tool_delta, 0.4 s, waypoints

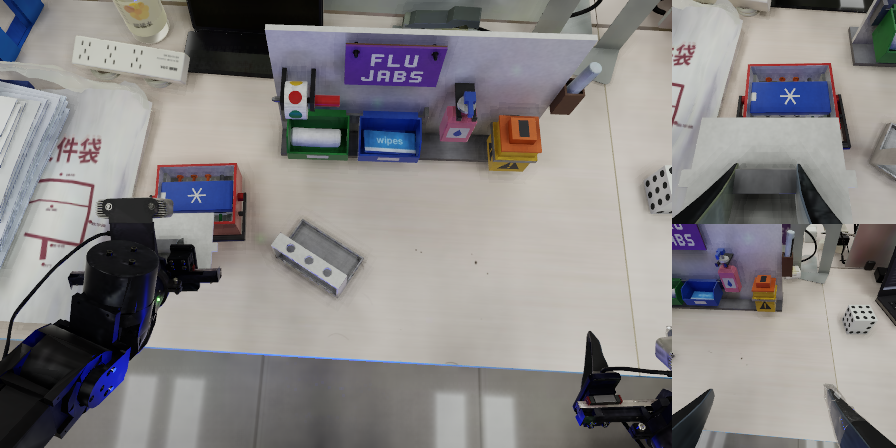R 311 550 55, -3 50 87, 100 -1 3, 83. L -213 647 184, -2 71 70, 100 0 2, 40. Camera 759, 1 95 31, 100 -1 0

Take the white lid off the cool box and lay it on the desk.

R501499500500500500501 L429488507500501499488
